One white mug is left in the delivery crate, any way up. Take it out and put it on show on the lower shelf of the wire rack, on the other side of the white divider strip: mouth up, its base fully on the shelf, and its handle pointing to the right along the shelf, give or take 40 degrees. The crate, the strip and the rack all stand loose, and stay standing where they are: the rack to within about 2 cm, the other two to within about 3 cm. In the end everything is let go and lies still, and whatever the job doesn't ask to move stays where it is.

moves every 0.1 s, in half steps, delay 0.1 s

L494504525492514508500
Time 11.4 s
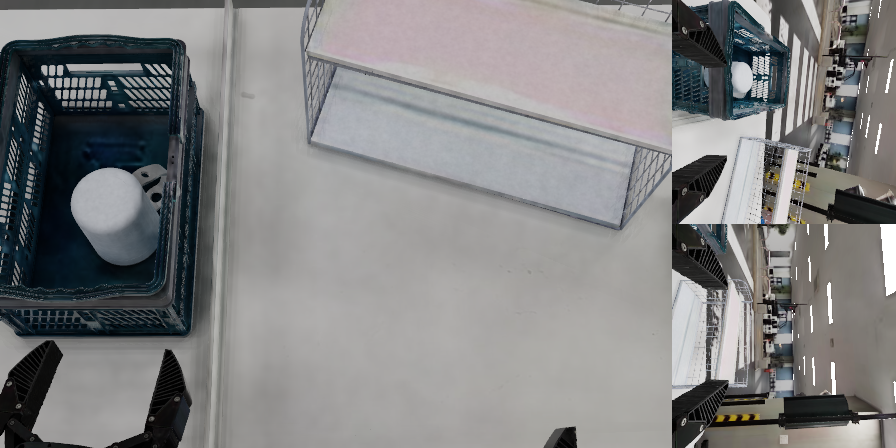C567 R554651282492486599600503508102e569620151 L450680300514526596599488489102e423635160

L486506548482528516500
L472492571482534522500
L472492578482534524500
L469494581482534524500
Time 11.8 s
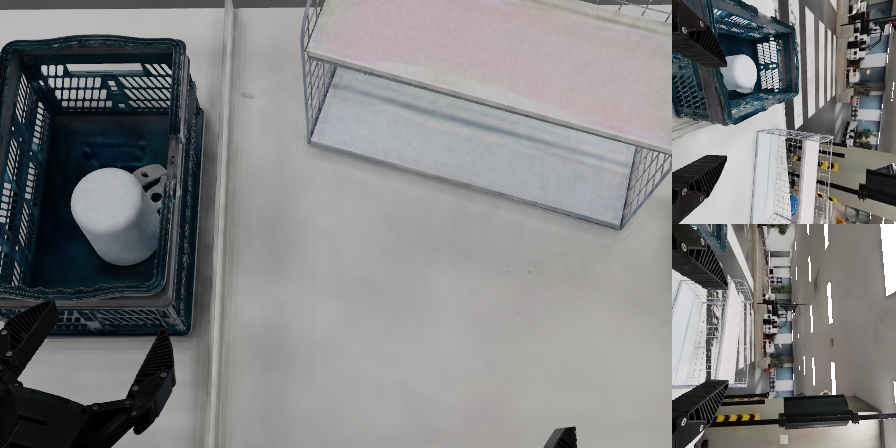C567 R554651282492486599600503508102e569620151 L447683308528541587596495471102e410637172

L471494581480536522500
L467500580480536522500
L467502580480536524500
L473510576478534523500
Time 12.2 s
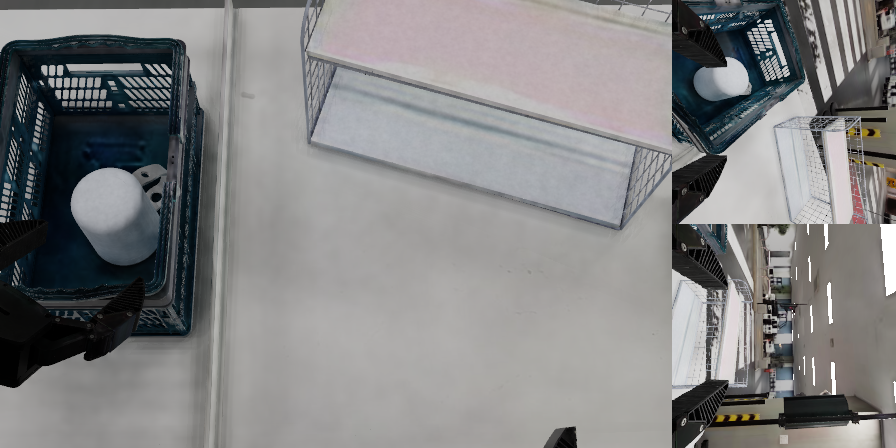C567 R554651282492486599600503508102e569620151 L442684323542559569584503446102e394638200

L473510576478534523500
L474520570478536523500
L475522568478536523500
L482532555476536523500
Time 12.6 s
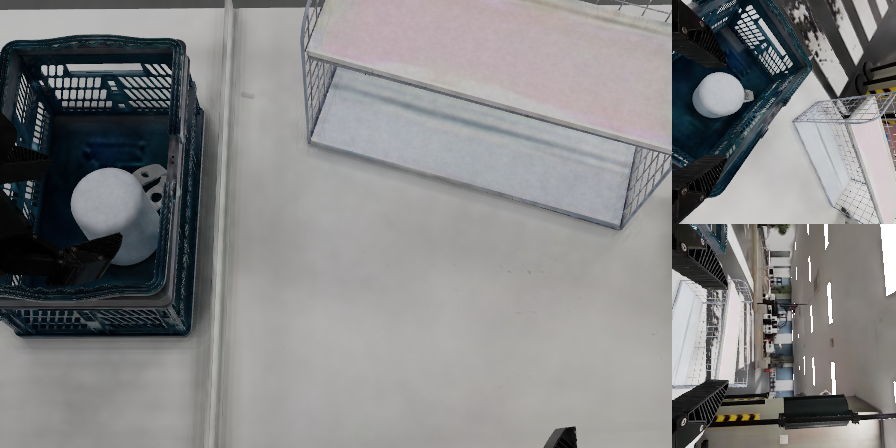C567 R554651282492486599600503508102e569620151 L438687336546576546567504426102e387629229

L483536549478534523500
L494554533483524518500
L501568521489516512500
L505564505493508504500
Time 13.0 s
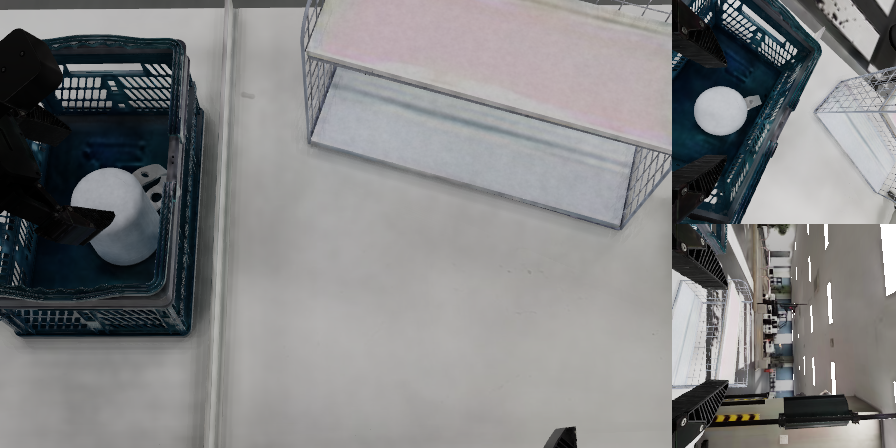C567 R554651282492486599600503508102e569620151 L436696344543587525549501413102e392624248

L501550502
L500526502
L500512500
hold
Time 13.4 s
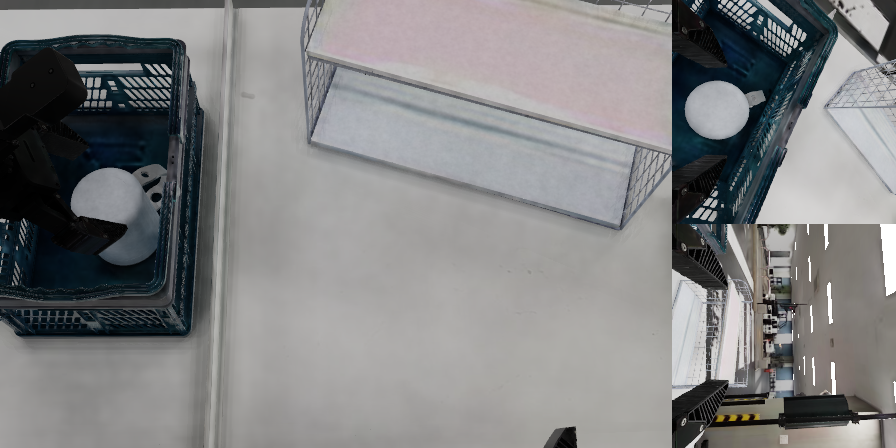C567 R554651282492486599600503508102e569620151 L437704345542588522547499412102e396626251

hold
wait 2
L501522502501504502500
L503542505501506502500
L504556501
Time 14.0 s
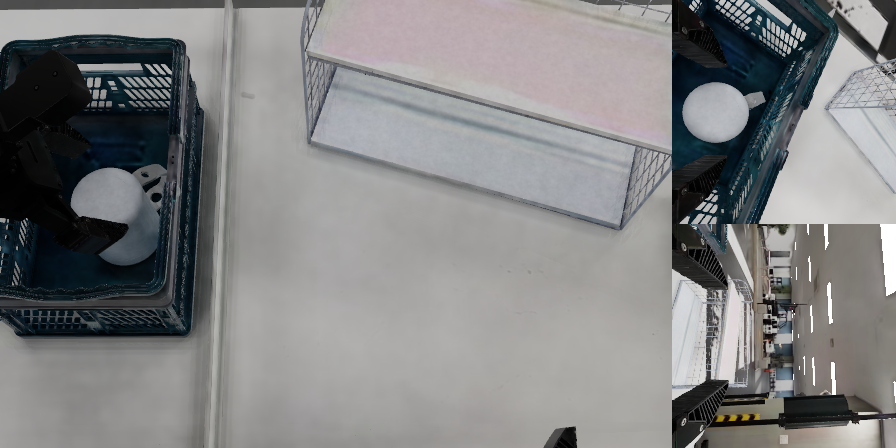C567 R554651282492486599600503508102e569620151 L437707346542588522545501411102e397627252

L503558503
L504546501
L502536499
L498518500500500500460
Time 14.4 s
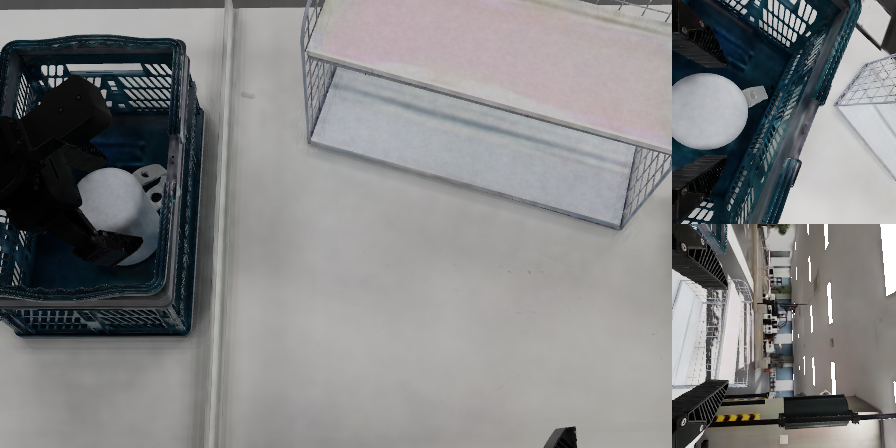C567 R554651282492486599600503508102e569620151 L439717346542588522545501411102e402629253

L499506498498500500460
L498502500500500500460
L500500500500500500460
L500500500500500500460
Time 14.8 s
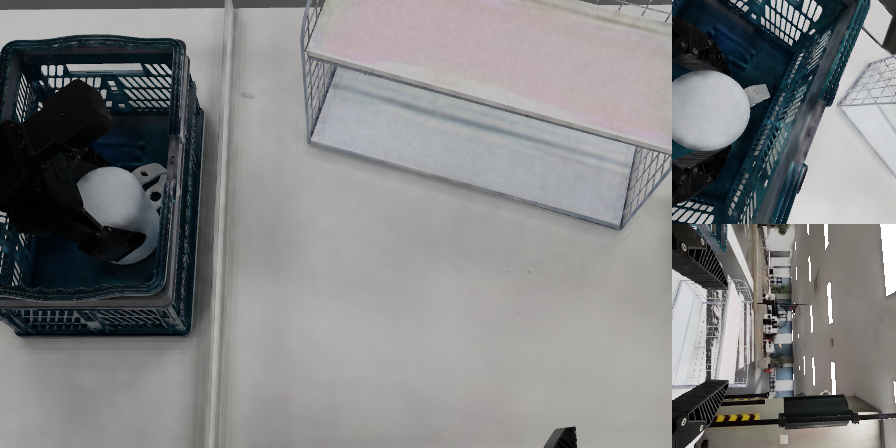C567 R554651282492486599600503508102e569620151 L439718346542588521544501410082e403630254

L500500500500500500460
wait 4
L493466496
L487432493
Re543498511 L484392496501498496490
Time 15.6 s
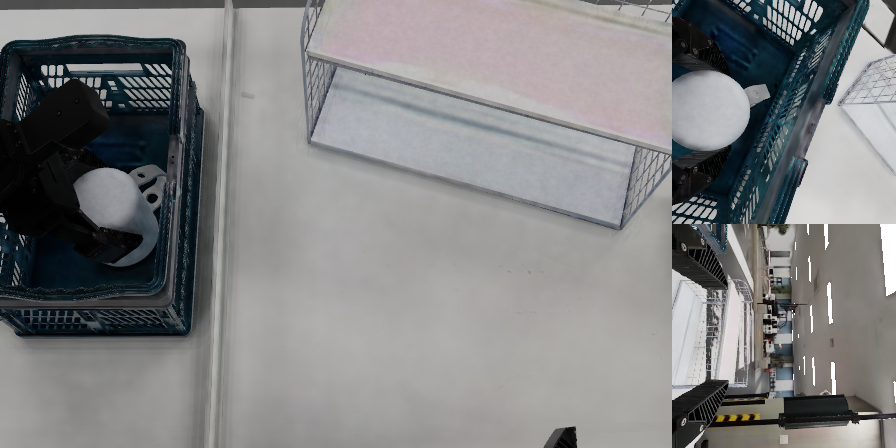C567 R554651282492486599600503508102e570620151 L437714345541589521545500411082e400629253

Re556498514 L487374493500500494490
R494500500 L492368492494496476490
L502370492487492460490
Re544498515 L504386491485488455490
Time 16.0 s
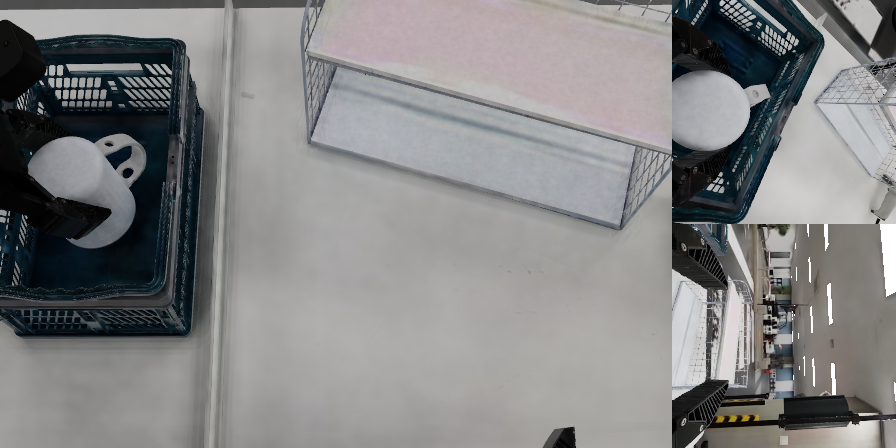C567 R553651282492486599600503509102e576620152 L435691342552584517546490412082e392622250

Re553498518 L511398488485488455490
R483502518503490505500 L521414483483488452490
R473506534507484514500 L527424482483490452490
R463506542512476519500 L534434480483492454490
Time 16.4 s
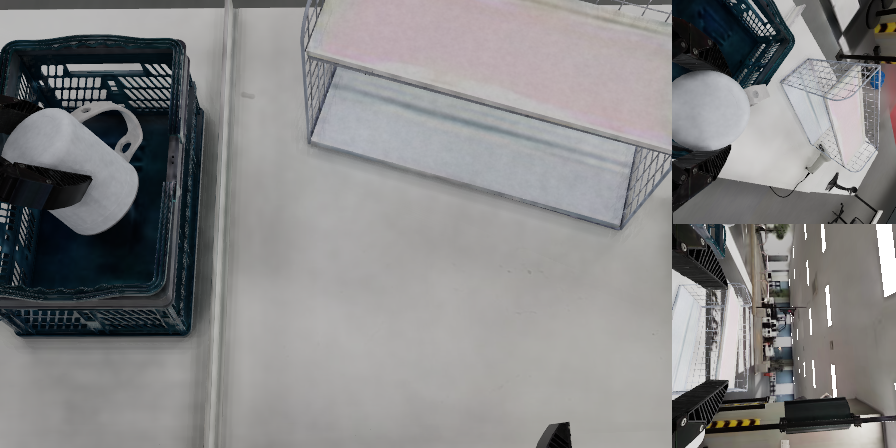C567 R552652284489485598599506512102e581622156 L439672338576564513545464418082e389620248

R454510542511470521500 L540436479481492454490
R452512535511470521500 L547442477479492453490
R451512529511470521500 L550446475479492453490
R449516522511470521500 L557452471479494453490
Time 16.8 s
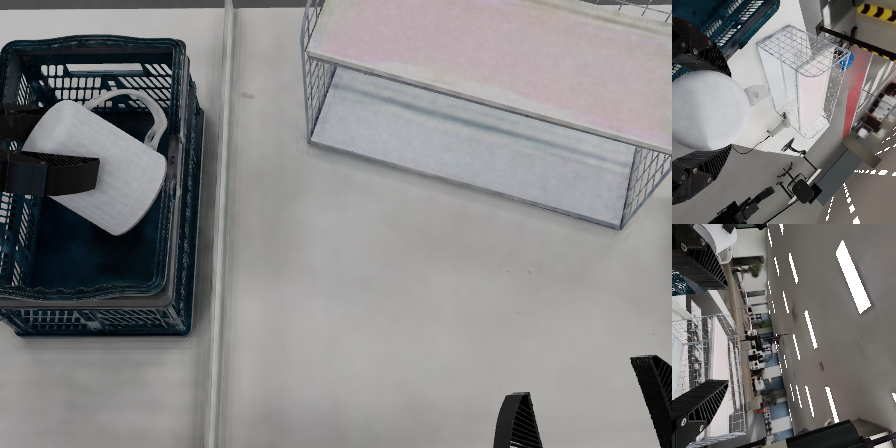C567 R542652291472473592592520534102e586633169 L448659334592538510533439428082e391623247

R451516521512470519500 L561456472479494453490
R452518517509470521500 L570460468476496455490
R452516517509470521500 L572464467474496456490
R451516514510470519500 L582468463472498456490
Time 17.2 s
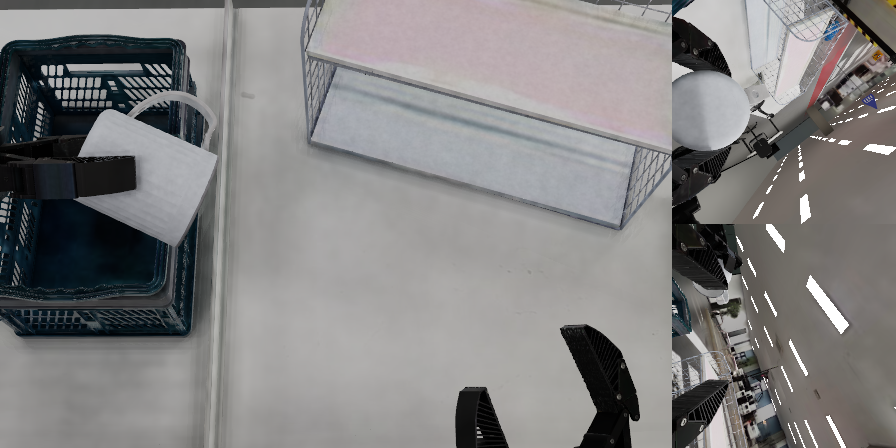C567 R530654294457456579575531558102e585644185 L464650326599504510509418443082e398633243

R453516515510470519500 L586472460471498458490
R455516513510472519500 L596478456469496459490
R455514515508472518500 L601482453467496461490
R454512517508470518500 L605492450464496464490
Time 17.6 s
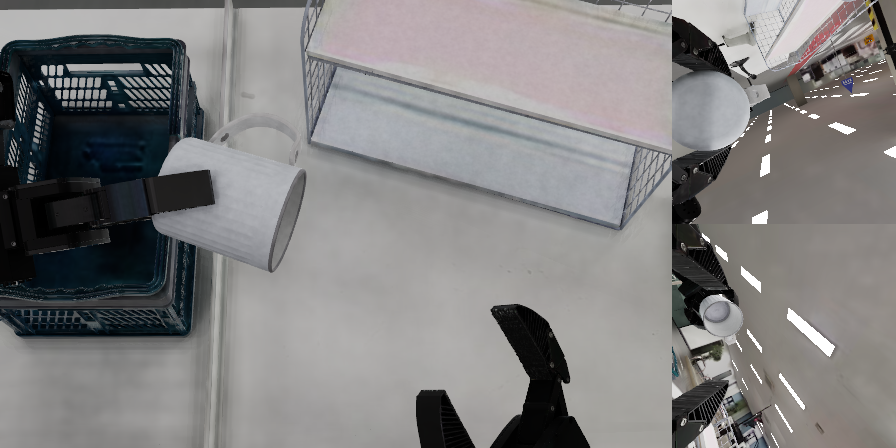C567 R520655295450443565558535574102e580650196 L481646319597482513488409461082e409644237

R456512520508470518500 L603500450465496466490e576550437
R461510523506476516500 L581506458471496474490e543530443
R469508525503480511500 L562518466479498484490
R489510520499490504500 L531508483490498491490
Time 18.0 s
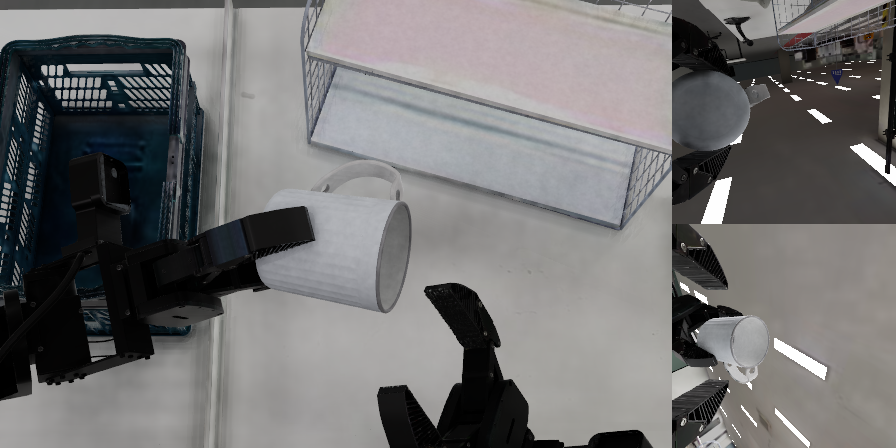C567 R510654297448430549536535587102e572655207 L500647310592467522471406481082e422653227

R504512516 L510498494
R510516509495502495500 L497494503
R508514508495502495500 L498494501
R510512509495502495500 L498494501
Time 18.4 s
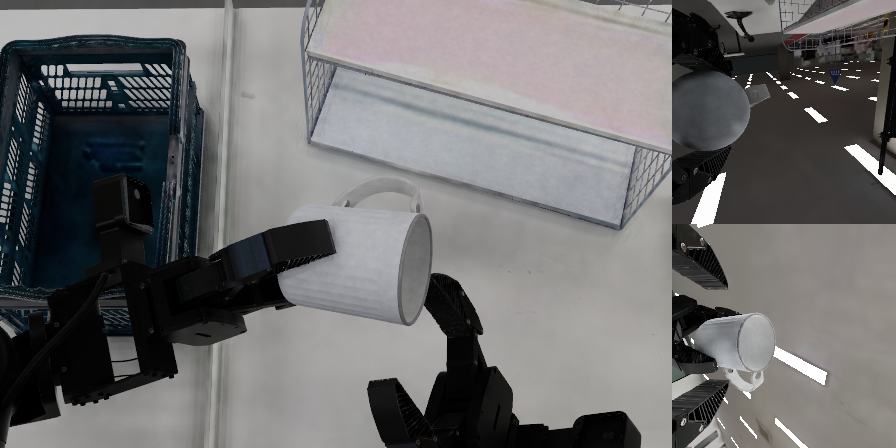C567 R509654298448429547532535588102e570656210 L503648309591465524469406484082e425654224

R507508506 L498494501
R503504503 L498494500
L500498500
hold
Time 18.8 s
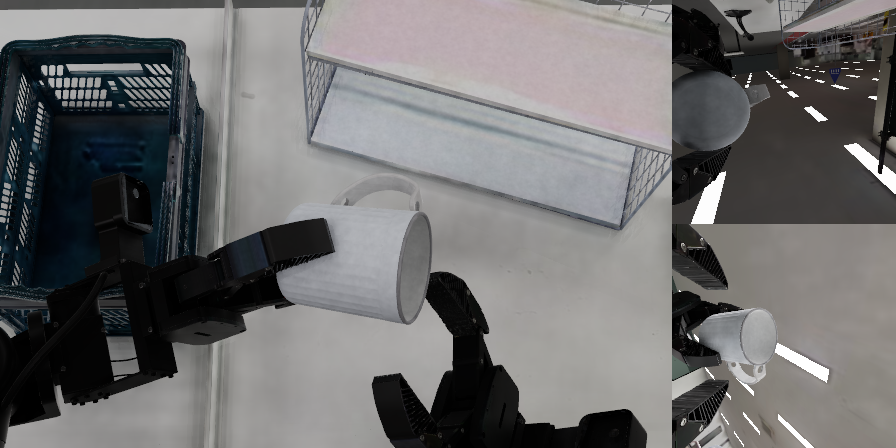C567 R510655299447430548533535587102e571655210 L503648309591465524468407483082e425654224

hold
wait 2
R488478515494500500500
R476456529489500501500
R466444530495498503500
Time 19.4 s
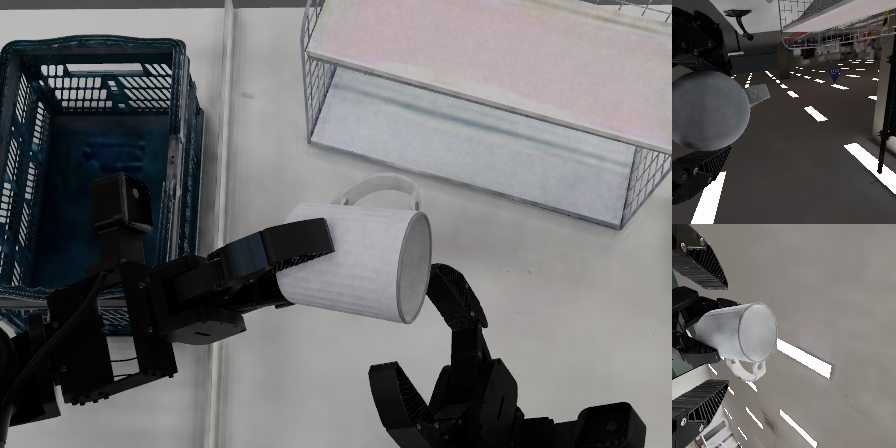C567 R509653302447432551534538586102e572655210 L503648309591465524468407483082e425654224

R461446531
R468456529
R476464521
R487484509500500500460e506498516
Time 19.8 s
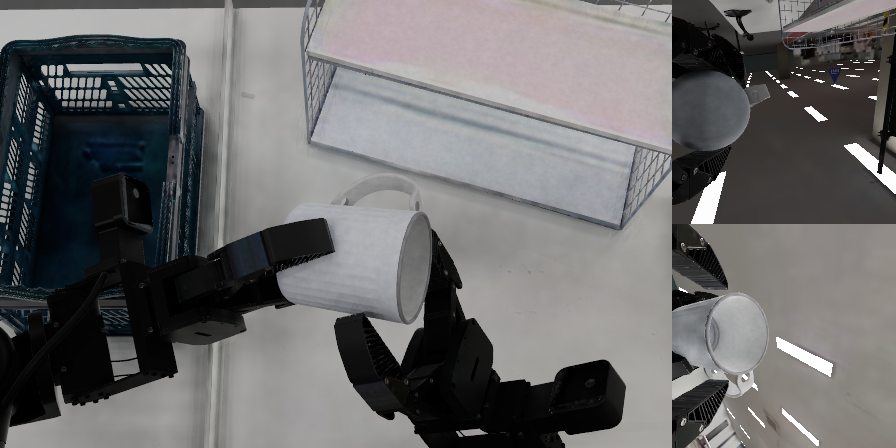C567 R502644308447433552534540585102e573655213 L503648309591465524468407484082e425654224

R495492503500500500460e508498510
R498500500500498500460
R498500500500500500460
R498498500500500500460
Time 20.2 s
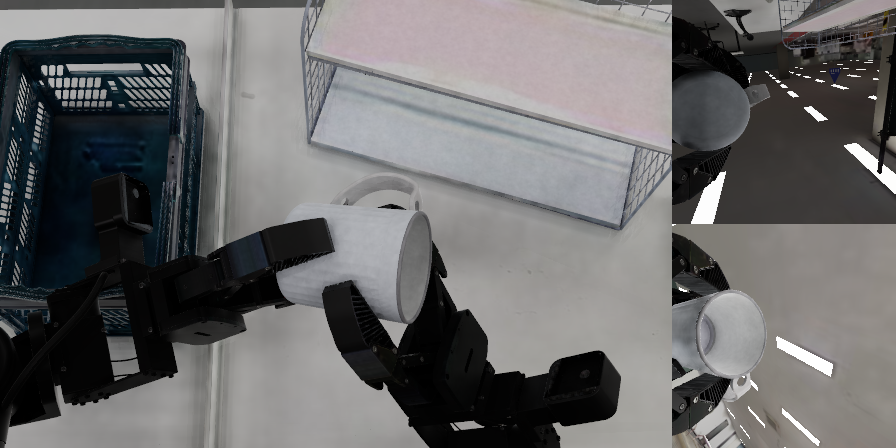C567 R501642309447433552534540585082e574655214 L503648309591465524468407483082e425654224

R498498500500500500460
R498500500500500500460
hold
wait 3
L500500500500500500521
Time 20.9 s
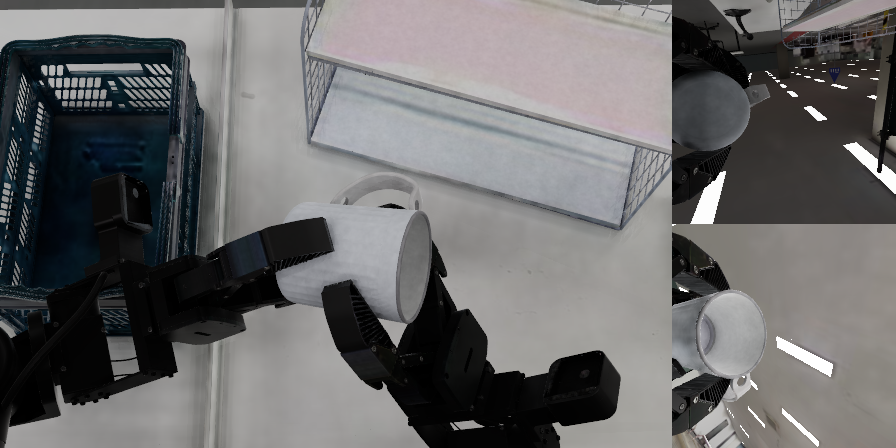C567 R501642309447433552534540585082e574655214 L502647309590465524468407483082e425654224

L500500500500500500521
L479510495500500500519e461490498
L457518489500500500510e444484494
R528518513493506494490 L429534480
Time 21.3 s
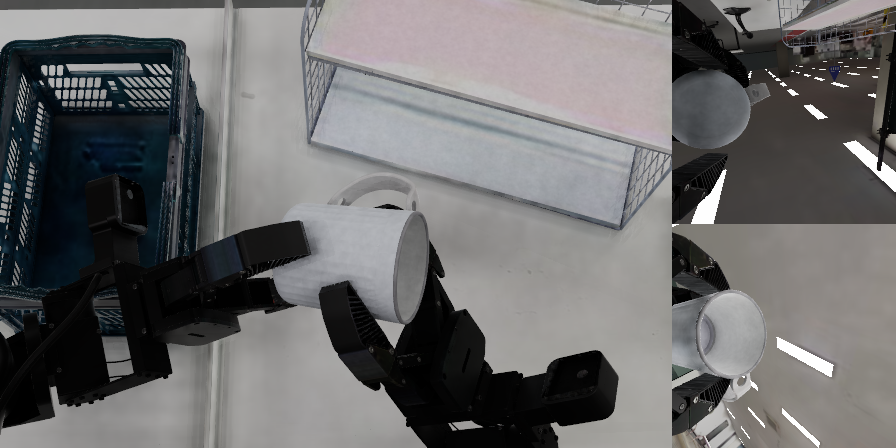C567 R501642309447433552534540586082e574655214 L500648308590464524467407483101e421653223

R551536527486514488490 L412538474
R565554535478524480490 L411540478
R564560533473528475490 L422534480
R564566531470530472490 L457520489
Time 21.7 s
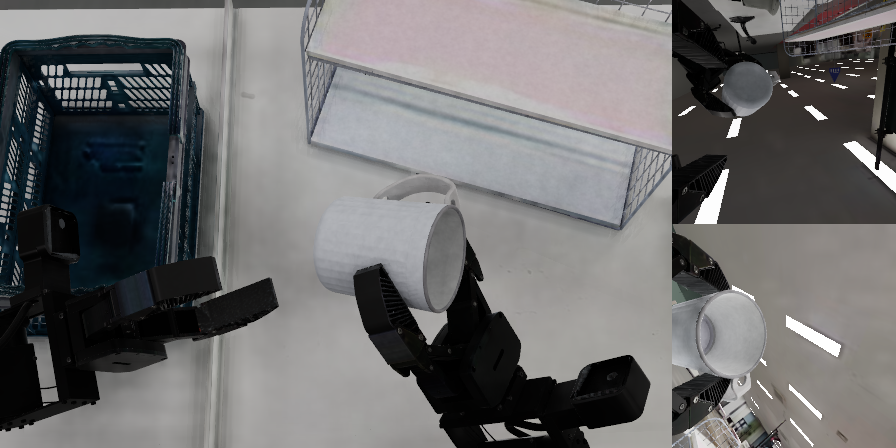C567 R512653315449449569551546572082e581652211 L482655303590464523467407483102e410649221

R563568530470530472490 L486510499
R559568529470530472490
R558568531470530472490
R556566531472530472490
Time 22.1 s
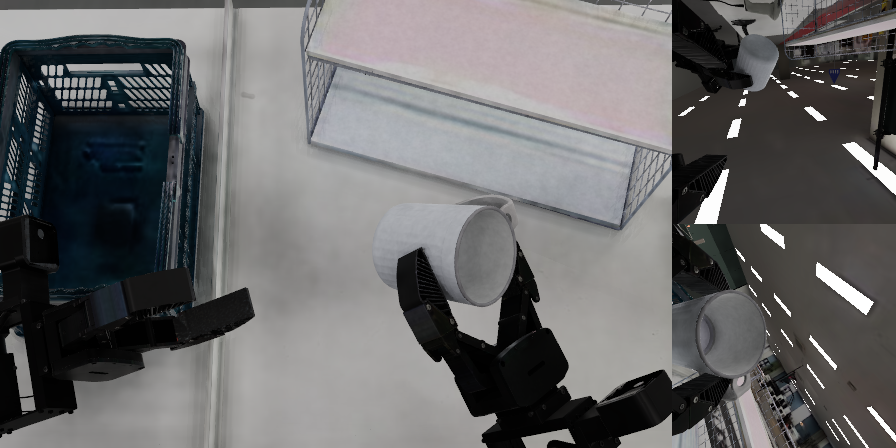C567 R522667321457474587572548550082e588649206 L480656303591465524468407484102e408648220

R556566533472530472490
R555566535471530474490
R554564538471530474490
R551564542472530472490
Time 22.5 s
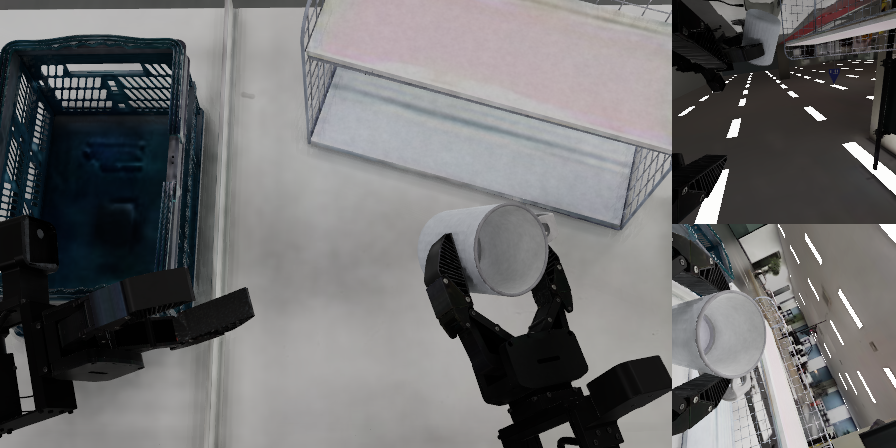C567 R534683328475502597589539522082e591647205 L480656303590465524468407483102e407648220

R552558546472530472490 Le491494502
R550554554472530472490 Le491494502
R547552557474530473490
R547548568474530473490
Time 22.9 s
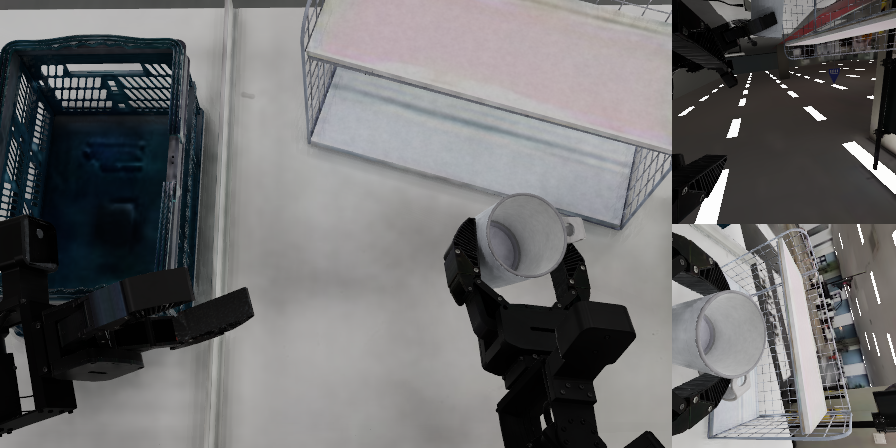C567 R545699338504530595598519490082e588649212 L480656303590465524468407483102e407648220

R548550572472530472490
R537530573480522481490
R528516567489516487490
R519504540496508493490
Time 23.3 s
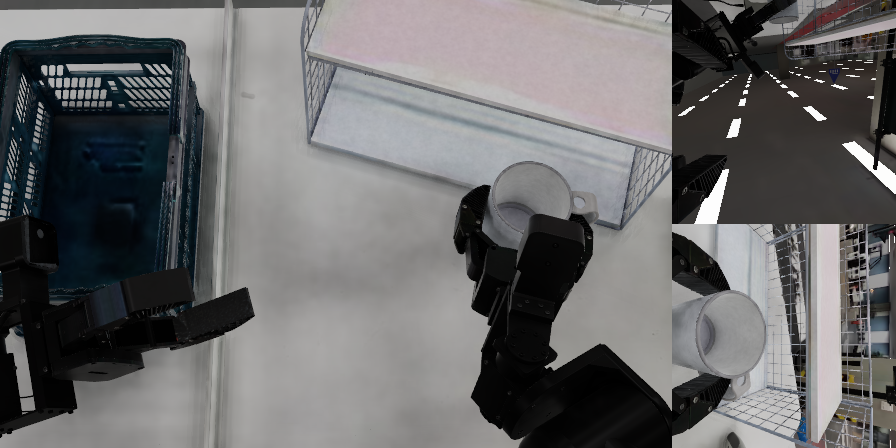C567 R552708348522542588597502474082e581652223 L480656303590465524468407483102e407648220

R508496518
R505496505
R503496505
R503496505
R503496505
R503498503
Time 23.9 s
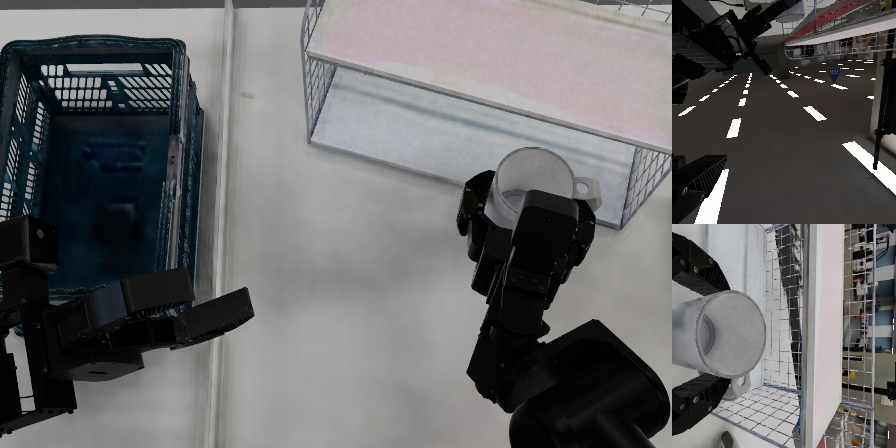C567 R553708352525543587596500472082e579652227 L480656303590465524468407483102e406648220

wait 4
R512504536
R525510572
R533510597
R535516600500504500490
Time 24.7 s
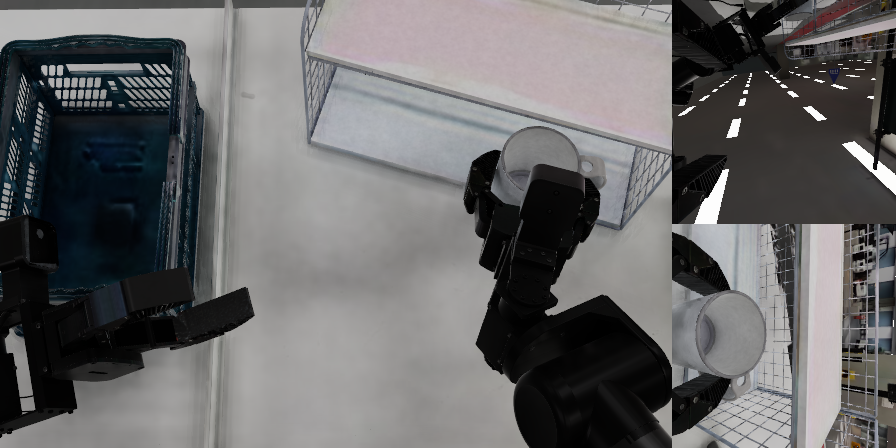C567 R556710361525542587596500473082e576651234 L480656303590465524468407483102e406648220

R526516577
R519512554
R510510525
R502504507
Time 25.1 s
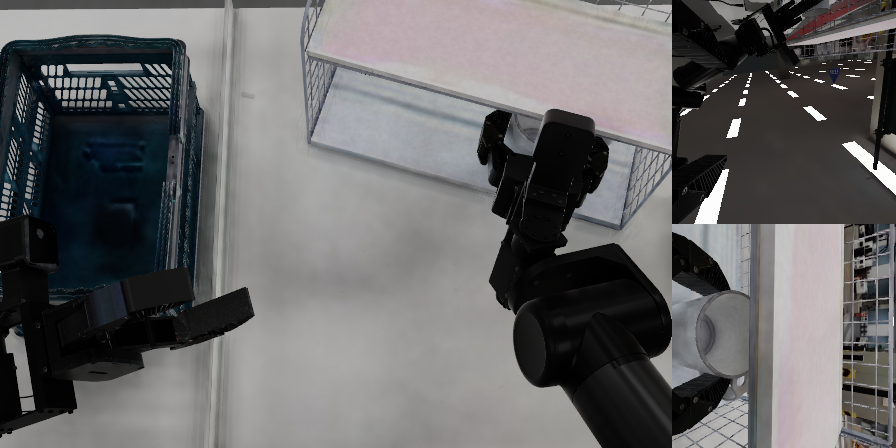C567 R561712375526542587596500471082e570649246 L480656303590465524468407483102e406648220

hold
R496500499
R496500499
R496500499
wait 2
R498508500
R500512500
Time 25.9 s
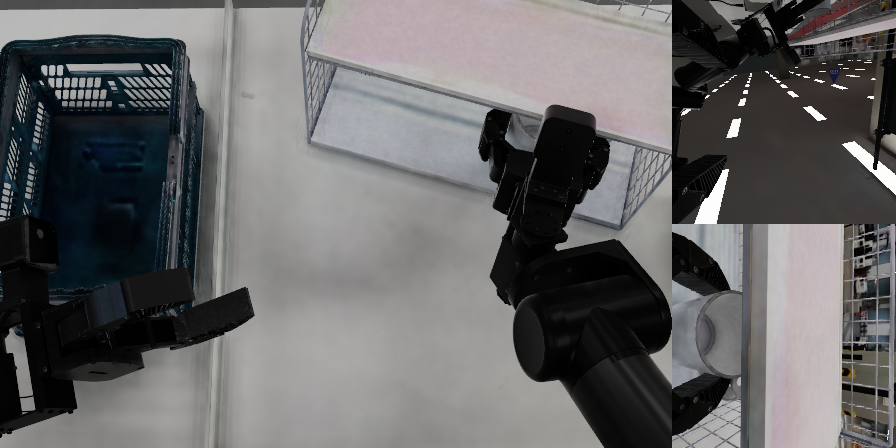C567 R561713376526542587596500471082e569648247 L480656303590465524468407483102e406648220

R500514500
R500510502
R500514500
R500518498e501494511
